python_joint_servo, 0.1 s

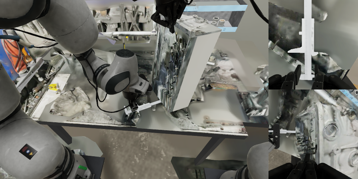R joints 8 -11 31 -109 -10 97 9, 416 -58 439, 14 -24 -96, 48 -83 28, 0. L joints -23 11 -9 -155 6 165 25, 337 108 39, 0 0 -100, -90 -44 0, 32. Camera -114 2 708, 65 12 -75, 11 -99 -6
right.servo_j([0.139, -0.193, 0.536, -1.908, -0.182, 1.692, 0.151])
right.gripper.move(0.000)
left.servo_j([-0.394, 0.184, -0.162, -2.700, 0.101, 2.874, 0.445])
left.gripper.move(0.032)

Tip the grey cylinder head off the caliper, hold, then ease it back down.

right.servo_j([0.129, -0.205, 0.514, -1.916, -0.180, 1.699, 0.115])
left.servo_j([-0.418, 0.244, -0.131, -2.689, 0.146, 2.926, 0.407])
